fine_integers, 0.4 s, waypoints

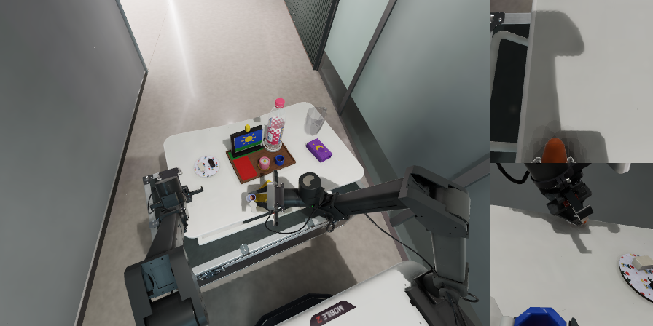R 408 81 77, 44 88 -19, 87 -35 35, 22. L 552 305 12, 71 1 -71, 1 -100 -1, 12. Camera 142 209 709, 52 -20 -83, -37 -93 0
40813,8114,7734,-15688,-14278,-16316,2185,55208,30514,1222,-28935,-71,-11990,1154

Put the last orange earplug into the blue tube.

40749,8132,7627,-15670,-14338,-16272,0,53278,28047,4931,-30302,-1761,-10410,0
